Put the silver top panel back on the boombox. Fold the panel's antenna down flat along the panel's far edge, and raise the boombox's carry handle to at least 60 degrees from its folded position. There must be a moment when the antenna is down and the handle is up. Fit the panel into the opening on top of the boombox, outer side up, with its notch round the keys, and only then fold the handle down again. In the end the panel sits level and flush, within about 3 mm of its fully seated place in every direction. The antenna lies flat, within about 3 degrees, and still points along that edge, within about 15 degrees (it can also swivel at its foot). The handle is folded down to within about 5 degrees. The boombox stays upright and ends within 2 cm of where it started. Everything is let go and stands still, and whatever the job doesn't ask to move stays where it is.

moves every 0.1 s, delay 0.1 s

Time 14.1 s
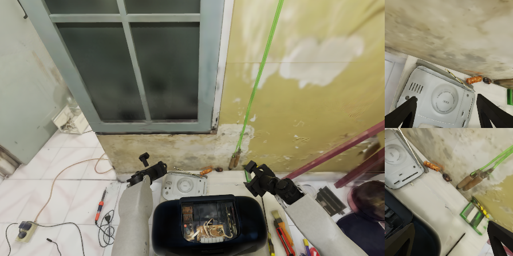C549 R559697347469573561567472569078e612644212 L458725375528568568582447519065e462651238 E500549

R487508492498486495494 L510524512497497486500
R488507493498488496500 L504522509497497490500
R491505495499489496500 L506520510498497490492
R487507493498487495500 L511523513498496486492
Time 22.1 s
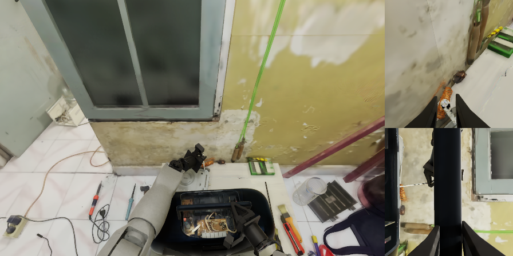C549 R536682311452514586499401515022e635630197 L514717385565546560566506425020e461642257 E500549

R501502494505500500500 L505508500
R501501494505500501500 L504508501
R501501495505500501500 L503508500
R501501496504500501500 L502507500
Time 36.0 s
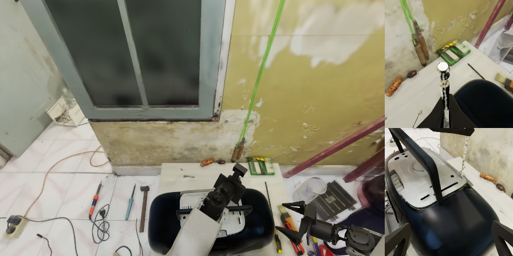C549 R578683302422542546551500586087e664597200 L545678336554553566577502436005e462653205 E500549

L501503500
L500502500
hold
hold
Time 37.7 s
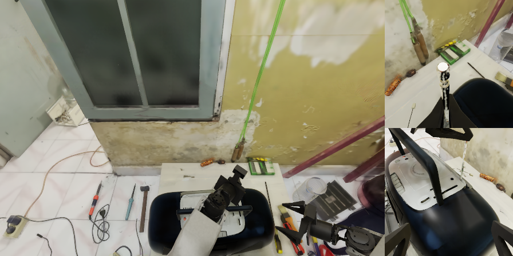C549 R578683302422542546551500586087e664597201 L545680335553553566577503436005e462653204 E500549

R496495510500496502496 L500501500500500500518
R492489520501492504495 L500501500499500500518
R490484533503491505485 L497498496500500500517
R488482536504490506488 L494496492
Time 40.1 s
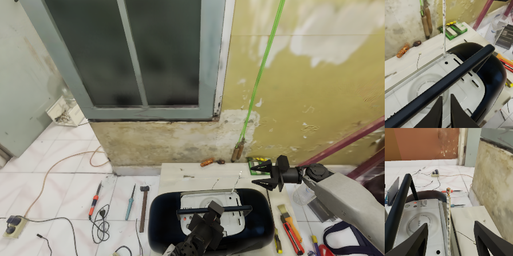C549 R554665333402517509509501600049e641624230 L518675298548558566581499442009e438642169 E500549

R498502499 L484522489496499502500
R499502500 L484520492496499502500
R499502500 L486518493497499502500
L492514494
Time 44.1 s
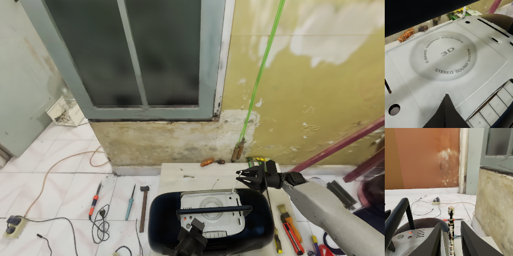C549 R541667334401489508508501600019e625635232 L510707301549548572583499444000e437643170 E500549

R501501500501500500495 L501504498
R501501500500500500495 L501504498
R501501500500500500495 L501504498
R502501500500500500495 L500504498
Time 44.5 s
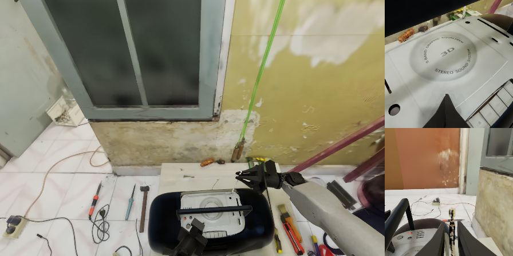C549 R541667334401489508508501600012e625635232 L510707301549548573583499444000e437643170 E500549

R501501500500500500495 L500503499
R501501500500500500495 L500503499
R500501499500500500495 L500503499
R500501499500500500495 L500503499
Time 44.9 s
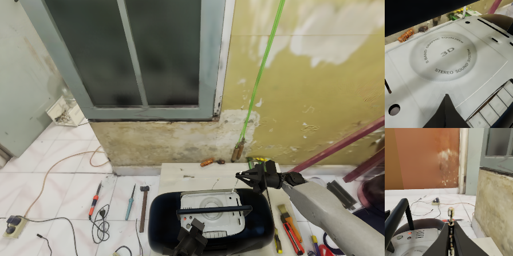C549 R541667334401489508508501600005e625635232 L510707301550548573583499444000e437643170 E500549

L500503499
R500500500500500500508 L500503499
L500503499
R494501500500500496500 L500503499
R487502499501500491500 L500502499
R480504498501500485500 L500502499
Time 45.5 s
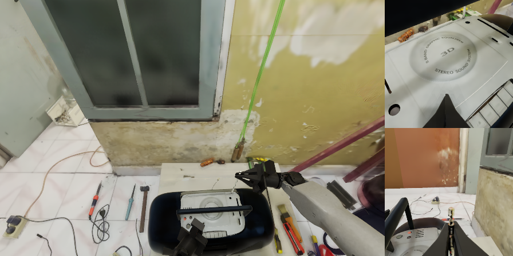C549 R538668334401494509509500600005e626635233 L510707301550548573583499444000e437643170 E500549

R475505498501499482500 L500502499
R474507497502499481500 L500502499
R474507497502499481500 L500502499
R475509498502500481500 L500502499
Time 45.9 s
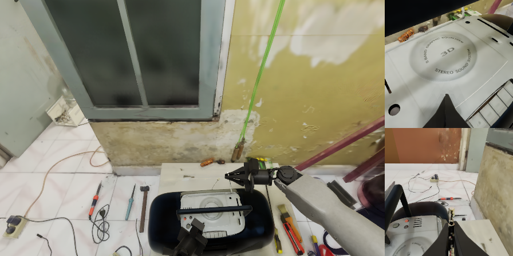C549 R528670334402520508508496600005e628633235 L510707301550548573583499444000e437643170 E500549

R476510499502499481500e496501509 L500502499
R476512498502499481500e492503511 L499502499
R476514500502500481500 L500502499
R476516498502500482500
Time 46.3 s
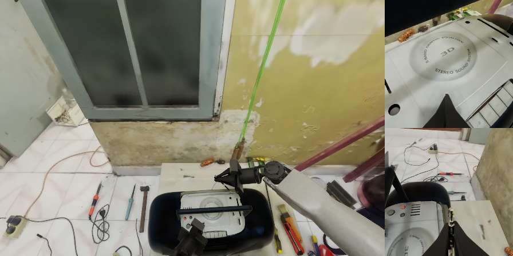C549 R518676332412546509506492599006e626632239 L510707301550548572583499444000e437643170 E500549

R478516499501500482500
R479517500501500481500 L500502499
R479518501501499481500
R481520501501500482500
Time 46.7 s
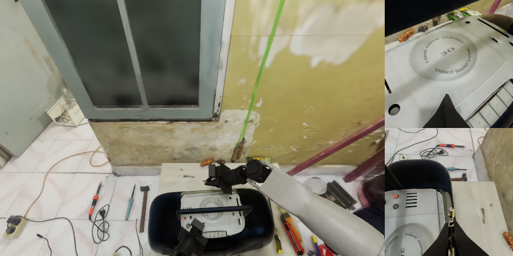C549 R510684332428569510503489599005e621633246 L510707301550548572583499444000e437643170 E500549

R483520502502500482500
R484521502502500482500
R486523501501500482500
R488524501501500482500
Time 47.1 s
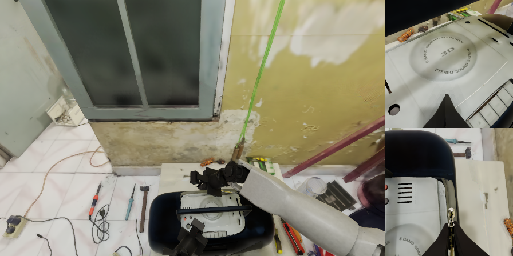C549 R504693331449585512500486599005e613633254 L510707301550548572583499444000e437643170 E500549

R489525501501500481500
R491525502501500481500
R493525502501500482500
R495520502501500485500
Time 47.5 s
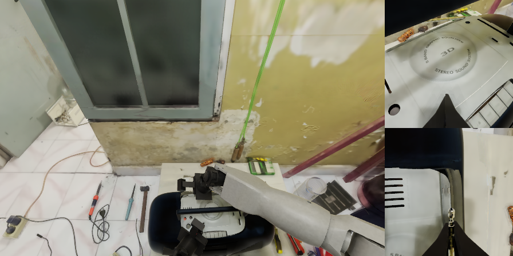C549 R501704331474596513495485599005e604633262 L510707301550548572583499444000e437643170 E500549

R496516502500500488500e477503509
R496507502500500495514e486504502
R497502502500501499507
hold
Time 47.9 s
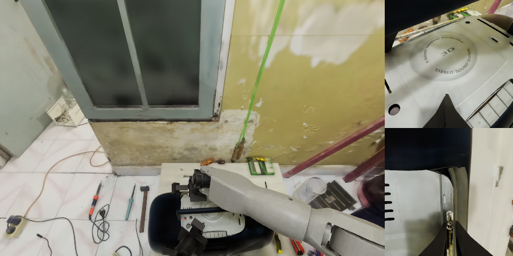C549 R500708331484598513494486599014e597634266 L510707301550548573583499444000e437643170 E500549

hold
hold
hold
R501496501
R500491500
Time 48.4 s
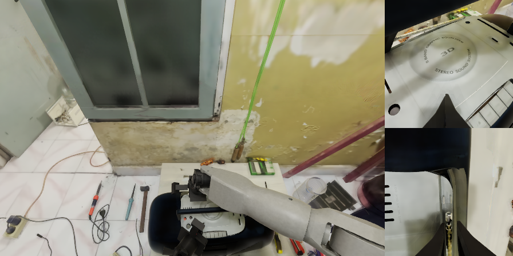C549 R500708331484598513494486599013e598633266 L510707301550548573583499444000e437643170 E500549

R500492500
R499497499
R500500500501499500495
R500500500500499500495
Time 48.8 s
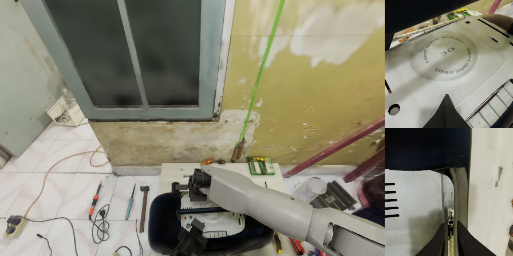C549 R500707331484598513494486599009e598633266 L510707301550548573583499444000e437643170 E500549

R500500500500500500495
R500500501500500500495e498503497
R499501500500500500495
hold
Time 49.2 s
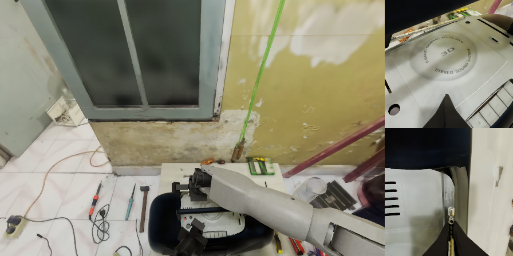C549 R501706331484598512494487599005e598633266 L510707301550548573583499444000e437643170 E500549

R500504500501500500508
R500507500
R500508501
R499509501
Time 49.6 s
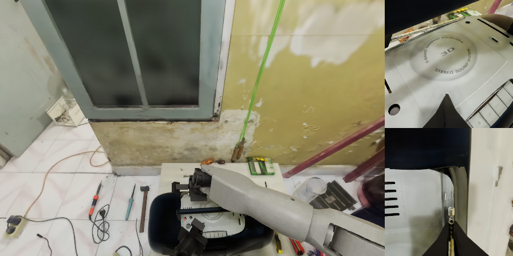C549 R500707331484598513494486599005e598634265 L510707301550548573583499444000e437643170 E500549

R500507501500500500514
R500504501500500500509e495506494
Re496505495
R498502497
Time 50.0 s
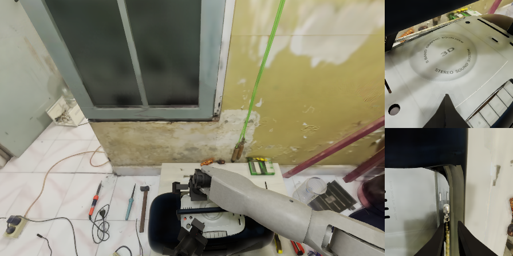C549 R501708333484598515495484599015e597635264 L510707301550548573583499444000e437643170 E500549

R498503496
R499502497
R499499498
R500495499
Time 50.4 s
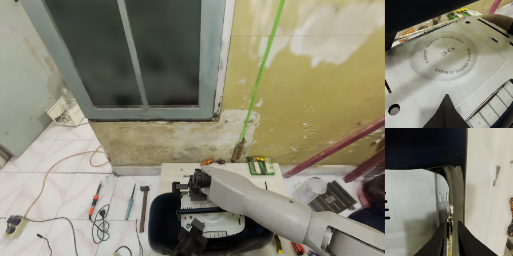C549 R501708332484598514495485599015e597635264 L510707301550548573583499444000e437643170 E500549

R500493500
R500492501
R501492501e499504495
R502494501e498506492
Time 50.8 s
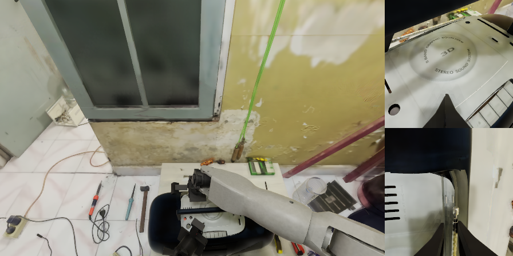C549 R500706331484598513494486599015e597635263 L510707301550548573583499444000e437643170 E500549

R500497502
R499502497
R498502496
hold
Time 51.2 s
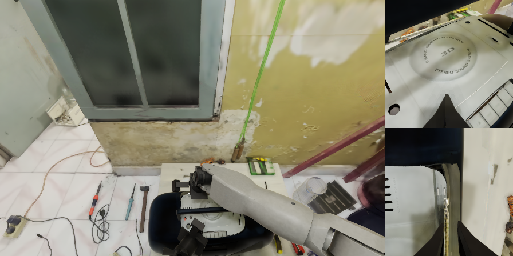C549 R501705332484598514495485599015e597636262 L510707301550548573583499444000e437643170 E500549

hold
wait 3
R500500499500500500495
R500501498500500500495
R501501498500500500493
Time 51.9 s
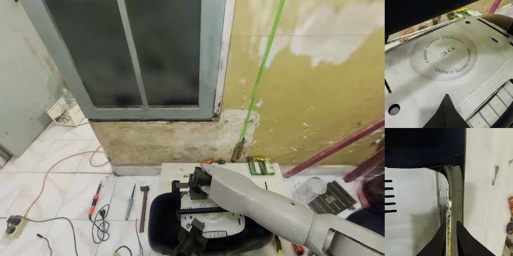C549 R500704332484598514494485599009e597636262 L510707301550548573583499444000e437643170 E500549

R501503499500500500494
R501505500e494508491
R501507500e492510488
R499509497
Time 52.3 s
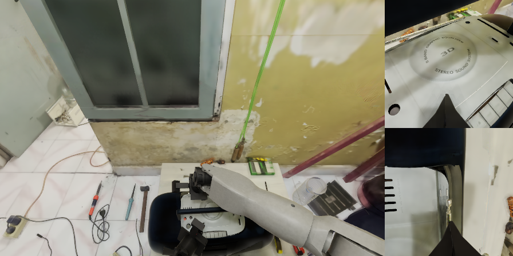C549 R501704333484597515495484599000e596637260 L510707301550548573583499444000e437643170 E500549

R499511495
R501509499
R502507501
R501505500e494506492
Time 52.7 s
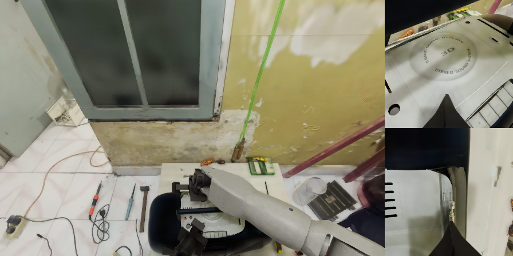C549 R501707331484598514494485599000e594639258 L510707301550548573583499444000e437643170 E500549

R501503500e494506492
R499504497
R499504497
R501502500
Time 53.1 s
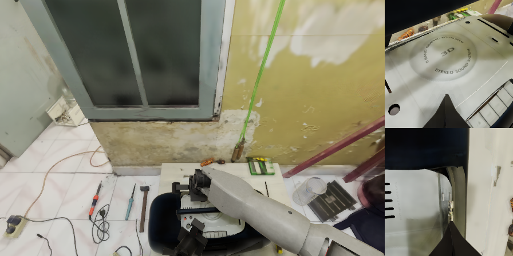C549 R500708331484598514495485599000e593640256 L510707301550548573583499444000e437643170 E500549

R501502500
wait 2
R502492501500500500506 L499495500
R503484501499500500506 L499489500
R511473502498502503510 L495477498498501501500
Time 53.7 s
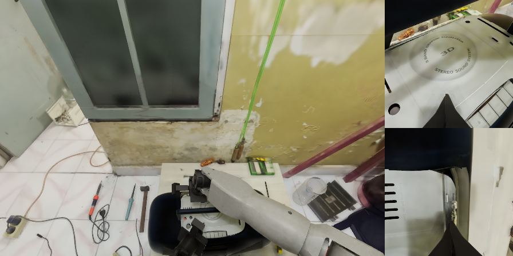C549 R500706329483598512494487599000e595640256 L510707300549550571583499444000e436642169 E500549

R519466506498504506509e518500490 L491464499498501502500
R531462508497506509520e525502482 L487450502499501503500
R537465505496508511517 L483444505498502503500
R538470495493507511524 L484445506498502503500
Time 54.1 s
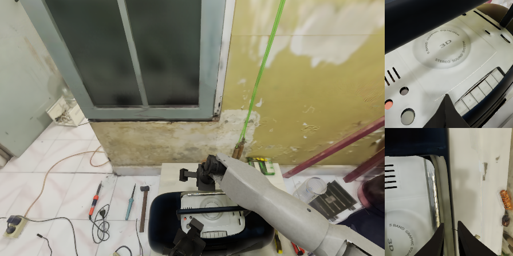C549 R510689335472595511504490599022e602639253 L505697295547562563582497442000e431639167 E500549

R539469498494507511517 L484447507499502503500
R537473499496506510522 L492460510
R535480498498505509515e518504472 L497470515503501499500
R529488495498504508508e511506472 L498479516502501499500
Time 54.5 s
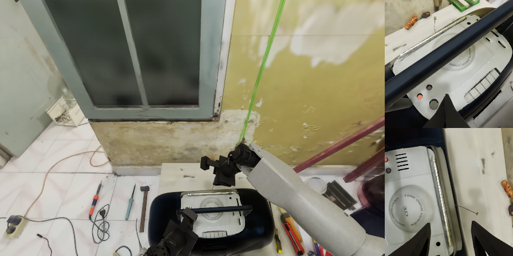C549 R525676336458591508514497599050e612638245 L499686296544567559581498442000e426638168 E500549

R526498487499505508511 L501480517503501499500
R528500483500504509510 L502481519505500498500
R532500486501505508506 L502484518505500498500
R537502489502505507510 L503484517505500498500
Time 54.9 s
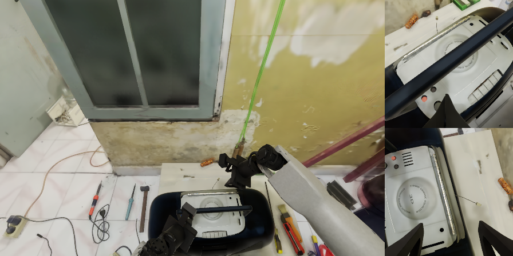C549 R537673333448584512521499598059e617639233 L499685299545568558581498441000e425639171 E500549

R535502487502505508509 L502484518504500499500
R533501486502505508506 L503484518504500499500
R534504484501505508510 L503484521503500499500
R534503485501505509510 L503485523
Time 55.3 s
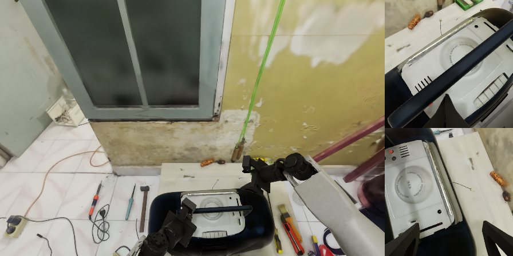C549 R551672330439577519528499596071e623639219 L498685302543570557581498441000e426641175 E500549

R534502486502505508506 L502484526503500499500
R534502486502505508510 L502485527503500499500
R533502486502505509509 L502485527503500499500
R531502488501505508505 L502486526504500499500
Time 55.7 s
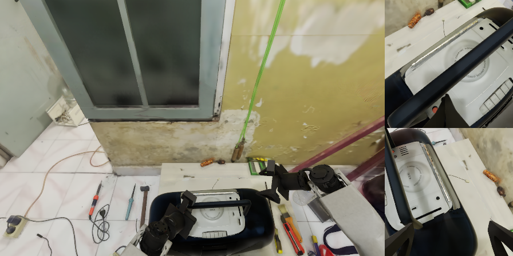C549 R565671326431567527536499593083e626637206 L498685308543572555581497441000e427643181 E500549

R529503488501505507506 L503488528503500500500e498507526
R529503489501504507506 L503489531503500500500e498507530
R518503493501503504500 L501490534503501500500
R505505495 L500492533503501501500
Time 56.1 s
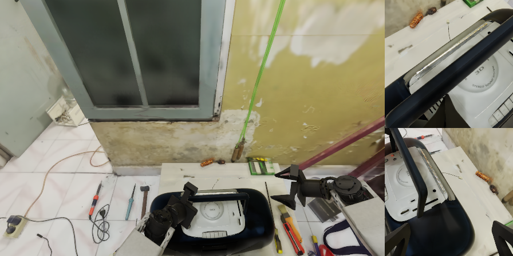C549 R577670323428560533542500591088e627636198 L499687316542574552581497441000e427645190 E500549

R497503497 L499494532502500501500
R498500499 L500495532502500500500
L502498530502500500500
L503499529503500500500
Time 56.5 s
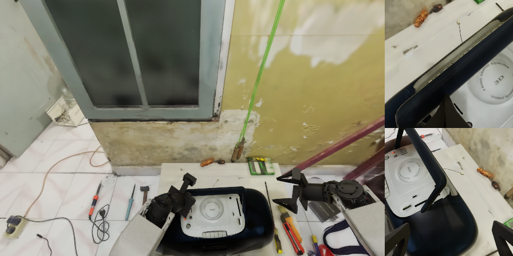C549 R576672322427560532541501591088e627636196 L496691324539578550581497441000e428647199 E500549

L504500527502500500500
L504501526502501500500
L504502526502501500500e500501525
L503503525502501500500
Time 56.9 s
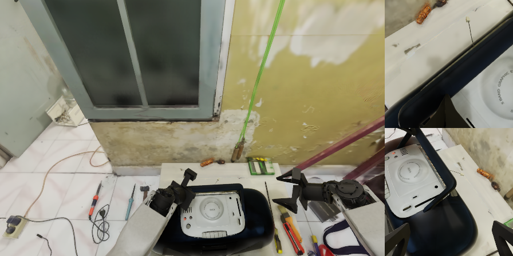C549 R576672322427560532541501591088e627636196 L496697331536581546581497441000e430648207 E500549

L503504524502500500500
L501505523503500501500
L503506520502501501500
L505506519
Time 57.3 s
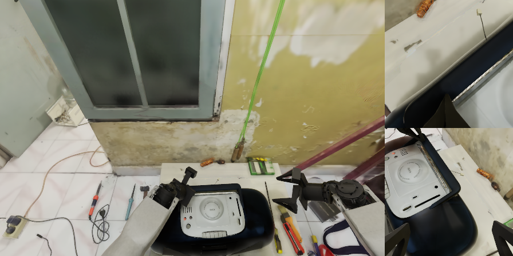C549 R576672322427560532541501591088e627636196 L495705335533584543581498441000e431649213 E500549

L505507519502500500500
L506508518
L507504515503501499500e501500515
L507500513503501499500e498499513
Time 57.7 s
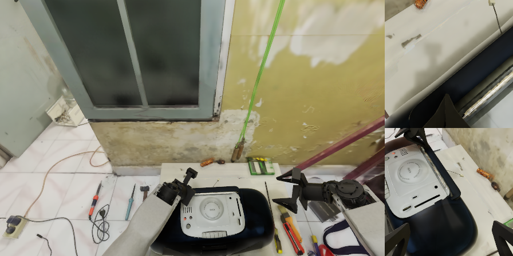C549 R575672322427560532541501591088e627636196 L495712337532586540581498442000e432649218 E500549

L505489513504501499514
L503480509504500500505
L505467501504499499507
L510457495504499498505
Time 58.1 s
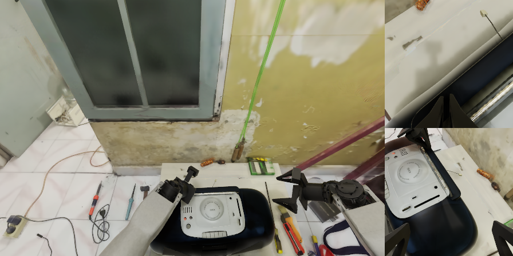C549 R576672322427560532541501591088e627636196 L496709337531586540581498442006e431648219 E500549

L508466499504500498506
L509469495504499497522
L508467489504498498522
L506465487503500499511
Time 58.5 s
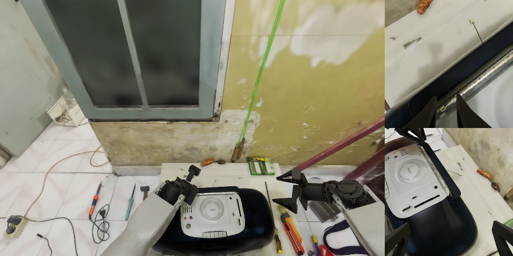C549 R576672322427560532541501591088e627636196 L500701330531586541583496444032e426646218 E500549

L501461491504498501523e455479519
L501457492504497500523
L505459492505498499512
L509464489504499499523e481489507
